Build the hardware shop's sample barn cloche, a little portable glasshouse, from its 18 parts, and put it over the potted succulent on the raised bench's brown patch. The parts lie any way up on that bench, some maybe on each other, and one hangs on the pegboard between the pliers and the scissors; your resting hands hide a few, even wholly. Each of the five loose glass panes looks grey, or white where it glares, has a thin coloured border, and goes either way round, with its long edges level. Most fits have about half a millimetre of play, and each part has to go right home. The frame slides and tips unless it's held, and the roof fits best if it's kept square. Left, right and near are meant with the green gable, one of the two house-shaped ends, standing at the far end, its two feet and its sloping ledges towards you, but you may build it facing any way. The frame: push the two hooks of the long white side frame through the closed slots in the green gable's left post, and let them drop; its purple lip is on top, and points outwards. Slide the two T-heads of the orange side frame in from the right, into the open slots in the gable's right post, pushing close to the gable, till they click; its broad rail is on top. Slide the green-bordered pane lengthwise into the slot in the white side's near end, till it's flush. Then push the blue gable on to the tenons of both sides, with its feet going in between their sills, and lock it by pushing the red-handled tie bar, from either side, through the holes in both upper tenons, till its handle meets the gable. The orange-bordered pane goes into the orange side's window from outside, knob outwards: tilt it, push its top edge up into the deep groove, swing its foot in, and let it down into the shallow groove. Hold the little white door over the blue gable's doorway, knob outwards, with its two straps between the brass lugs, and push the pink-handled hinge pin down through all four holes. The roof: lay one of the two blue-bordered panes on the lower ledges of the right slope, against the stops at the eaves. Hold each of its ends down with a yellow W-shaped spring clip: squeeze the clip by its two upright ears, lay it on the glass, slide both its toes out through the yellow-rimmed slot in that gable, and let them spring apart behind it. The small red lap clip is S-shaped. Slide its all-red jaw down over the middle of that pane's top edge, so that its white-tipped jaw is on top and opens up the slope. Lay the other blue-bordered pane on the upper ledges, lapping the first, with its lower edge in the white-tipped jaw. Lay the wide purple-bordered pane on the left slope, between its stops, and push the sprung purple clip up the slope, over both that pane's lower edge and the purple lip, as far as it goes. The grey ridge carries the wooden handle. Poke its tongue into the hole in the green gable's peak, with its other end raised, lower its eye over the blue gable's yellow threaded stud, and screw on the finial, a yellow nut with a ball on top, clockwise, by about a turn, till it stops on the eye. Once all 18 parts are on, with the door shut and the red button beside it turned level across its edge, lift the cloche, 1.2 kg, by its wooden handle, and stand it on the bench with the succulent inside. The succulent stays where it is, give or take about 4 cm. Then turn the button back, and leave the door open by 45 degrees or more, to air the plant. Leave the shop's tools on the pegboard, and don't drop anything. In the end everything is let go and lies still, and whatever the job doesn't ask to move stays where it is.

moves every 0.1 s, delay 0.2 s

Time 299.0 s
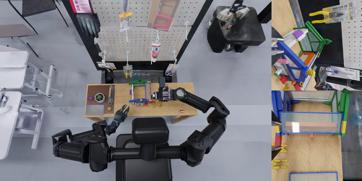C572 R539790328483597518599516504038e621724281 L484792313546534582588500452017e392728240

R502521478503501493500
R503528485501500495500
R501531489500500497500
R502525493
